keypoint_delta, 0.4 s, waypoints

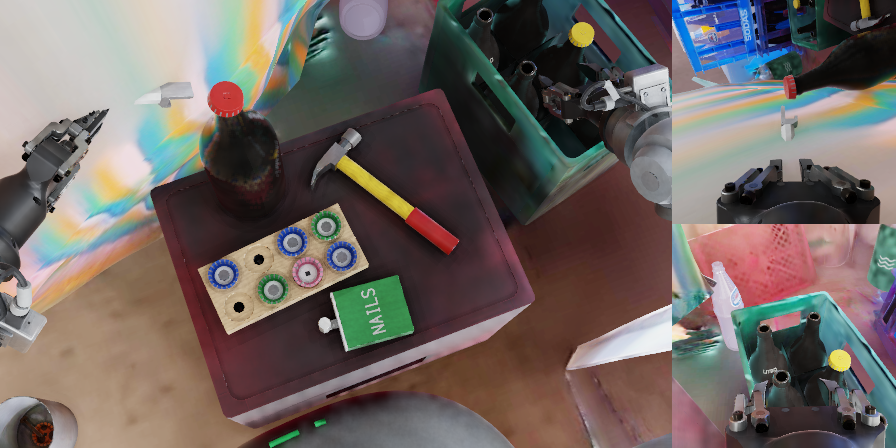R 302 1030 501, -20 70 69, 96 -2 29, 54. L -209 711 318, 41 33 85, -44 89 -14, 16. Camera 1389, 0 96 27, 100 0 0

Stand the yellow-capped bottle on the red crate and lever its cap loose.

R552565566511508501524511486 L500500500507486503493514498
